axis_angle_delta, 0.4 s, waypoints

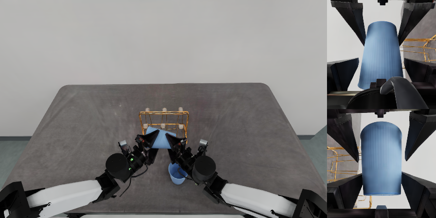R 289 -25 214, 79 61 -1, 2 -2 100, 64. L 293 17 215, 77 -64 0, -1 -1 -100, 88. Camera -49 -24 788, 65 2 -76, 1 -100 -2

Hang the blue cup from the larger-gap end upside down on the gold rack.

right position: 0.3 0.1 0.0; rotation: -0.99 0.05 0.16 2.4; gripper: 2.4
left position: -4.3 3.6 -0.2; rotation: 0.81 -0.48 -0.34 2.7
